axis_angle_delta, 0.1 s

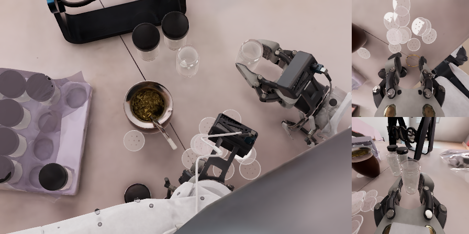R 353 -214 66, 90 42 -7, 42 -91 0, 42. L 195 -53 44, 17 -21 -96, -84 -54 -3, 44. Camera 197 17 978, 13 -8 -99, -49 -87 0

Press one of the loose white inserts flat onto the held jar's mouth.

right position: 0.0 0.0 0.0; rotation: 0.63 0.45 0.63 0.1; gripper: 2.6
left position: 0.5 -2.4 -0.6; rotation: -0.32 0.02 0.95 8.1; gripper: 4.3
